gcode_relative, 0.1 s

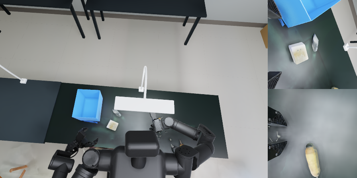R 242 -159 12, 0 0 -100, 30 -96 0, 36. L 158 333 190, 56 -41 -72, -58 -81 0, 108. Camera 51 36 1382, 38 1 -92, 7 -100 2

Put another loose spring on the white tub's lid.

T1 G91 G1 X0.0 Y0.0 Z0.0 A0.0 B0.0 C0.0 S31.2
